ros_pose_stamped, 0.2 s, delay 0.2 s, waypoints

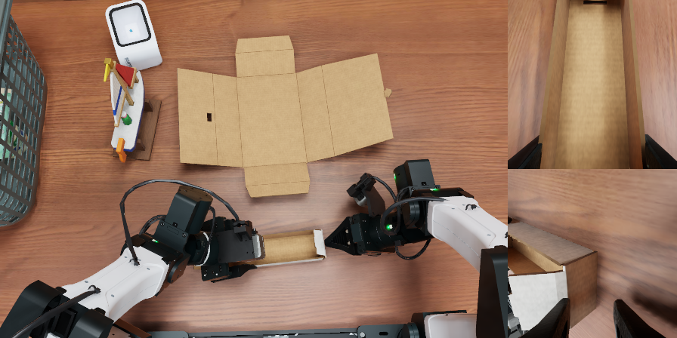R 180 -122 29, -6 72 -70, 5 -69 -72, 28. L 169 43 23, 6 -71 -70, -100 -9 0, 54. Camera 31 32 901, 32 -1 -95, -3 -100 0
right_pose: {position: {x: 0.1798, y: -0.1221, z: 0.0291}, orientation: {x: -0.920, y: -0.036, z: 0.019, w: 0.389}}
right_gripper: {position: 0.0279}
left_pose: {position: {x: 0.1695, y: 0.0429, z: 0.0232}, orientation: {x: 0.681, y: -0.623, z: 0.284, w: 0.259}}
left_gripper: {position: 0.0542}

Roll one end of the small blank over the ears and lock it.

right_pose: {position: {x: 0.1799, y: -0.0967, z: 0.0358}, orientation: {x: -0.959, y: -0.037, z: 0.008, w: 0.281}}
right_gripper: {position: 0.0216}
left_pose: {position: {x: 0.1698, y: 0.0433, z: 0.0228}, orientation: {x: 0.683, y: -0.624, z: 0.280, w: 0.257}}
left_gripper: {position: 0.0539}
